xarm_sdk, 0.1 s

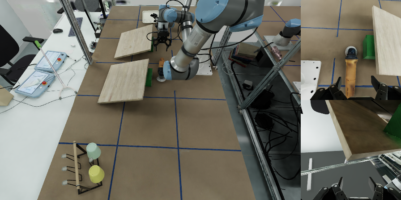R 404 -422 219, 67 54 51, -45 84 -29, 75. L 322 66 197, 3 34 -94, 100 3 4, 83. Camera 374 1121 1000, 3 -57 -82, -100 -3 -1
right.set_servo_cartesian([403.6, -422.2, 219.1, -30.2, 54.1, 3.0])
right.set_gripper_position(723)
left.set_servo_cartesian([322.4, 66.0, 197.4, 177.7, -19.8, 92.3])
left.set_gripper_position(801)

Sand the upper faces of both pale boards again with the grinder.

right.set_servo_cartesian([405.4, -428.5, 218.9, -35.8, 51.3, -1.0])
right.set_gripper_position(727)
left.set_servo_cartesian([316.8, 46.3, 184.6, 178.7, -19.6, 91.1])
left.set_gripper_position(804)
